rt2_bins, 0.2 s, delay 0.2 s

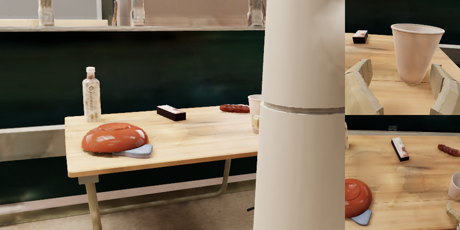R 439 -226 69, 100 -3 -3, -2 -100 7, 131. Camera -490 403 345, 92 -30 -24, -31 -95 0

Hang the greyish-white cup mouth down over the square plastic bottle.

0 129 130 127 127 128 129 19
